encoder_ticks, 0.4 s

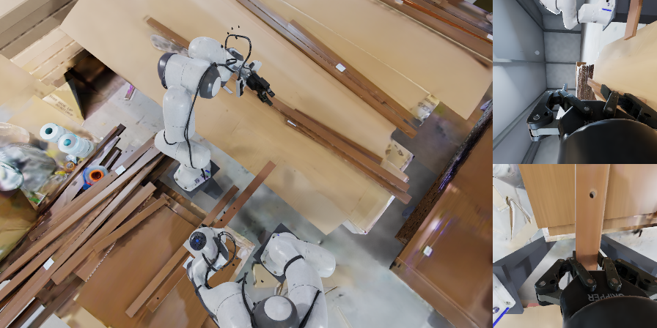R joints 25 -33 109 -151 59 145 81, -210 5 371, 3 -2 -100, -1 100 -2, 50. L joints 16 22 3 -121 -69 75 55, 479 210 607, -14 -99 0, 0 0 -100, 81. Camera -43 -77 1602, 19 16 -97, 66 -75 0
2332,1677,3284,334,2717,3697,2966,50,2228,2303,2076,672,1261,2897,2677,81

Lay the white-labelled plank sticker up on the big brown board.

2250,1623,3436,434,2791,3707,2991,10,2228,2303,2076,672,1261,2897,2677,82
